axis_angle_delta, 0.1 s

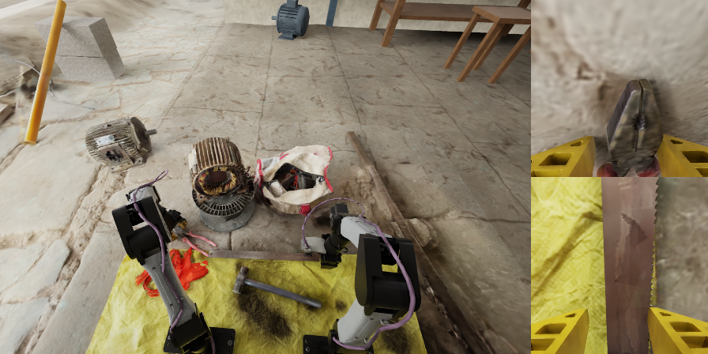R 275 -180 12, -3 17 -98, 100 3 -3, 40. L 348 383 -13, 1 -31 -95, 90 -42 14, 39. Camera -69 17 828, 66 3 -75, 7 -100 2

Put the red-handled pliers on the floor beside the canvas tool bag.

right position: 0.5 -0.2 -0.8; rotation: -0.43 -0.84 -0.34 1.2; gripper: 3.3
left position: 0.2 -0.2 -1.1; rotation: -0.03 0.13 -0.99 0.5; gripper: 3.0
